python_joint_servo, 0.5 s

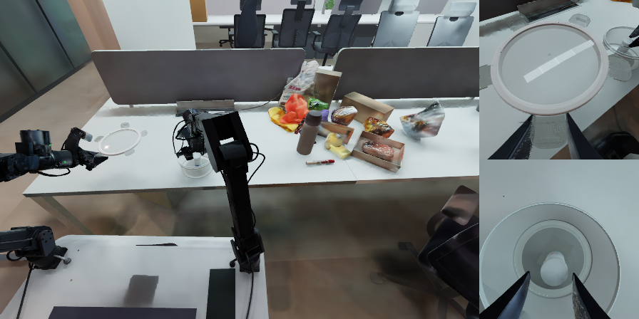R joints 26 107 83 -41 -4 -8, 396 -86 79, 32 24 -92, 60 -80 -1, 47. L joints 1 56 35 -16 24 18, 308 244 155, 73 -39 -56, -47 -88 0, 34. Camera -218 -275 652, 72 0 -69, 1 -100 0
right.servo_j([0.456, 1.872, 1.454, -0.708, -0.066, -0.143])
right.gripper.move(0.047)
left.servo_j([0.022, 0.983, 0.616, -0.274, 0.417, 0.320])
left.gripper.move(0.034)

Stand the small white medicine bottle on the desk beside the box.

right.servo_j([0.457, 1.925, 1.410, -0.604, -0.051, -0.132])
left.servo_j([0.409, 1.211, 0.765, -0.430, 0.795, 0.741])
left.gripper.move(0.020)
